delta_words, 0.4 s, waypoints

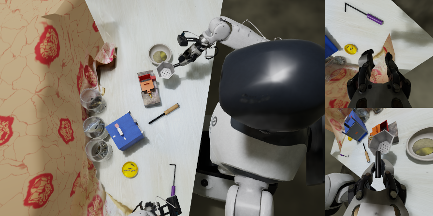R 100 1037 538, -69 57 -44, -17 47 86, 17. L -31 1002 -165, 17 98 5, 32 0 -95, 32. Camera 1206, 0 96 27, 100 0 0

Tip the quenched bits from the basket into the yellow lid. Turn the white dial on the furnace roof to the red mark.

R left 9 down 12 away 53 tipnear 1 cw 7 tipleft 1 close 17 L right 0 tipaway 0 open 1
